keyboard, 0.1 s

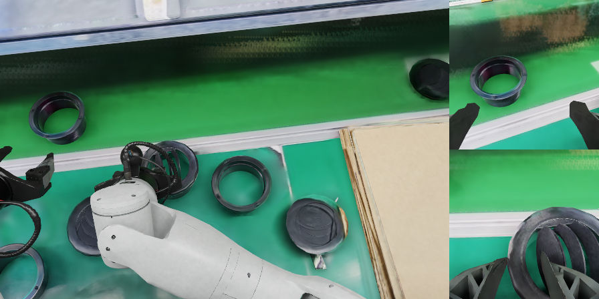R -158 749 327, -8 76 65, 99 2 11, 35. L -346 655 316, 11 59 80, 99 3 -15, 82. Camera 841, 0 90 44, 100 0 0

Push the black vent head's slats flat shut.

R> d2 w1
